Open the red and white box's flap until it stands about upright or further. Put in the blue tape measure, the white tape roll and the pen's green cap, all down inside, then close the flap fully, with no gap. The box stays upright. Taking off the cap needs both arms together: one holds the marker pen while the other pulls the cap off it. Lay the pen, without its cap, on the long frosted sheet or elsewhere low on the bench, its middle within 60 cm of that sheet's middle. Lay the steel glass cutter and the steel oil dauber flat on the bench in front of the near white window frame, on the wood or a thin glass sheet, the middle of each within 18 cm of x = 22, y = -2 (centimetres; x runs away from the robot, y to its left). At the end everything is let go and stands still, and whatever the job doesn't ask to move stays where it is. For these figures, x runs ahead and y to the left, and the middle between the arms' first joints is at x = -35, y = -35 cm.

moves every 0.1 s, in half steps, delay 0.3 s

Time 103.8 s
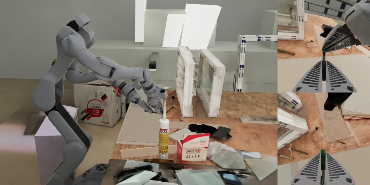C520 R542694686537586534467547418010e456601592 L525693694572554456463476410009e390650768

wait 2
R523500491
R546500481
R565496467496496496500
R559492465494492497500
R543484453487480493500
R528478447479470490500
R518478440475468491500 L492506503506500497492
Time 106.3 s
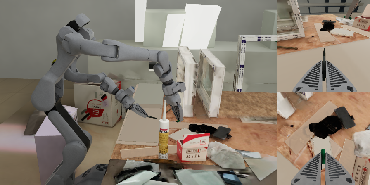C520 R565681634532594508556488418010e467581596 L516700695577555468462500408009e384647772

R520486440478466500500
R517488438478466500500e496490496
R520488440480466500500e493494495
R511498438480466502500
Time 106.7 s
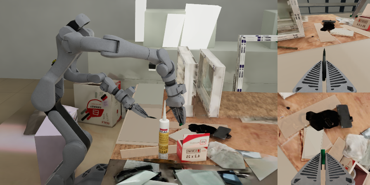C520 R566680621530595501574477436010e467576596 L516701695577555468462500408009e384647772

R511498434478466502500
R516492440480466504500
R515494438480466504500
R517496438478466504500
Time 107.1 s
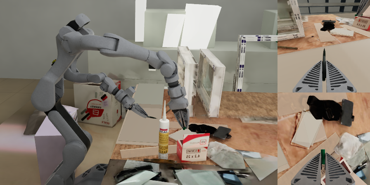C520 R568680608529596493587471460010e466574595 L516701695577555468462500408009e384647772

R514498440481468506500
R510496465488480503500
R508498467488482503500
R508500461486480504500
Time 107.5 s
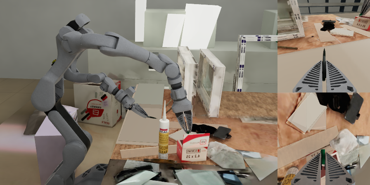C520 R570680597527595487594471483010e466572595 L516701695577555468462500408009e384647772

R506500463488480503500e500514500
R501504476492486503500e498516498
R500506480494490503500
R502504480494490503500
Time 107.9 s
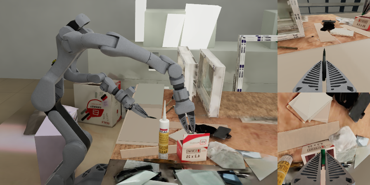C520 R572679589527595483596472500010e467572596 L516701695577555468462500408009e384647772

R504502481494492503500
R500504484494492503500
R500504486494494503500
R500504486496494502500
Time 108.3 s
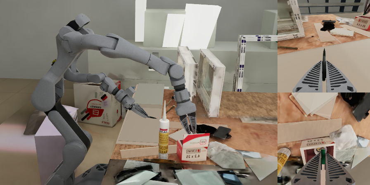C520 R572679584527594481596475511010e466574595 L516701695577555468462500408009e384647772

R500504486496494502500
R498506486494494503500
R499504490496496502500
R497504494
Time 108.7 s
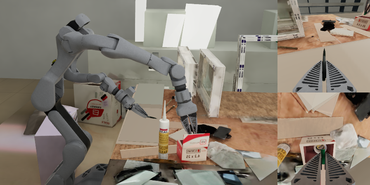C520 R573679582527594479596476515010e467575596 L516701695577555468462500408009e384647772

R498504496
R498504498
R498504498
R498504498
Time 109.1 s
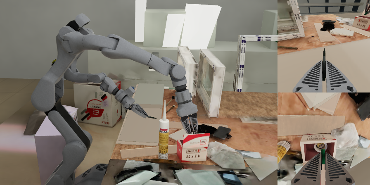C520 R573679581526594479596477517010e467575597 L516701695577555468462500408009e384647772

hold
hold
hold
hold
hold
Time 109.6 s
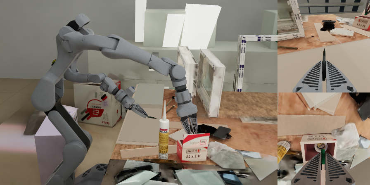C520 R572680580526594478596478518010e467575597 L516701695577555468462500408009e384647772

R504514500 L500498500500500500524
R508528499 L500496500500500500524
R511536505 L500492500500500500520
R511538509 L500488500
R511538509 L496470502
R511538511 L490454505
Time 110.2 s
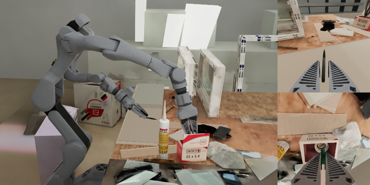C520 R573682579526594478596478517010e468577597 L516701695577555468462500408028e384647772

R507524511 L475446511
R503510512 L463450514
R503500510 L473472511
R505498510 L477478511
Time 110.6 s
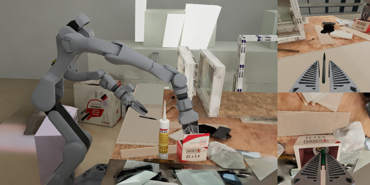C520 R575690579526594477596478518010e470583601 L515694695577555468462500408031e383647772

R503498510 L475472511
R503498508 L475472511
R502498504 L481482508
L485484508
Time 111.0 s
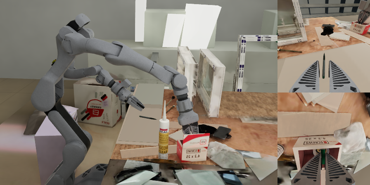C520 R575691580526594478596478518010e471584601 L509687697577555468462500408031e379644774

L487486507
L489488505
L490490503
L492490503
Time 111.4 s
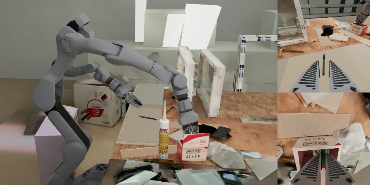C520 R575691580526594478596478518010e471584601 L506683699577555468462500408031e376642776

L494490505
L494492505
L492492503
L494494503
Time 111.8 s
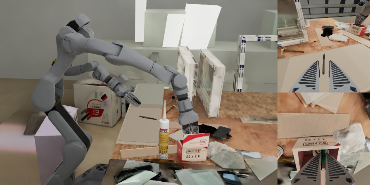C520 R575691580526594478596478518010e471584601 L504681700577555468462500408031e374641776

L496496502
hold
hold
hold
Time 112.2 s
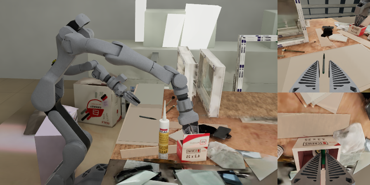C520 R575691580526594478596478518010e471584601 L503680700577555468462500408031e374640777

hold
R500500500500500500514
R500500500500500500514
R500500500500500500511
hold
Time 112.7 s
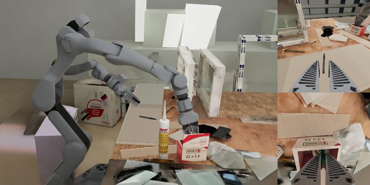C520 R575691580526594478596478518012e471584601 L503680700577555468462500408031e373640777

hold
hold
hold
R500480500
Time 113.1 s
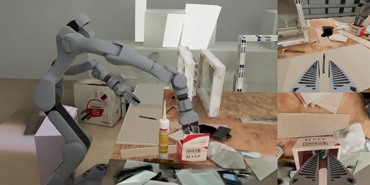C520 R575691580526594478596478518023e471583601 L503680700577555468462500408031e373640777

R500458500
R499442492
R498436482498500498500
R499436472496500496500
R498438464494500497500
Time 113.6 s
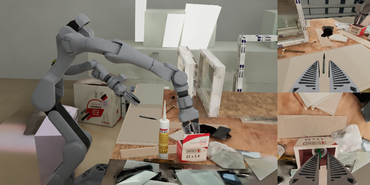C520 R575685582526594479596478518023e470580600 L503680700577555468462500408031e373640777

R497440458494500497500
R499440458494500497500
R497442458494500497500
R498444460494500497500e484486484
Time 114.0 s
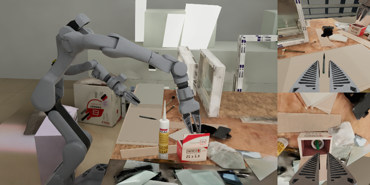C520 R575673578528593478595476519023e468573597 L503680700577555468462500408031e373640777

R496448462e484490486
R496454466498500498500
R499472476
R500488486
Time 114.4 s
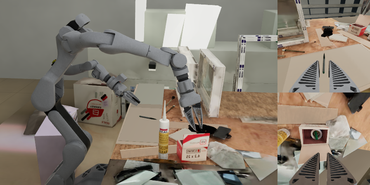C520 R576662572530592475595474520023e465569594 L503680700577555468462500408031e373640777

R499498492
R497498492
R499500492
R499500492
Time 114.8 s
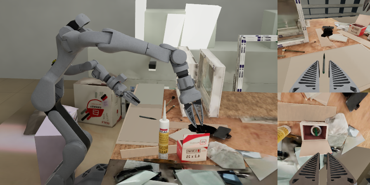C520 R576657569531592475594474520023e464568593 L503680700577555468462500408031e373640777

R498502496
R498502500
hold
R500500496
hold
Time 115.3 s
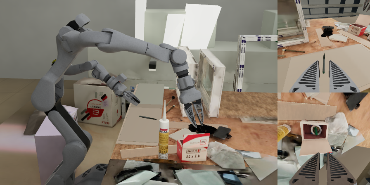C520 R575657569531592475594474520023e464568593 L503680700577555468462500408031e373640777

hold
hold
hold
R502506478
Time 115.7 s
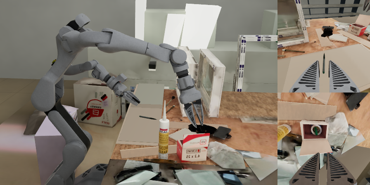C520 R575657568531592474594474520023e464568593 L503680700577555468462500408031e373640777

R505512455
R507524451
R507536455
R503546492
R499554526
R496532553
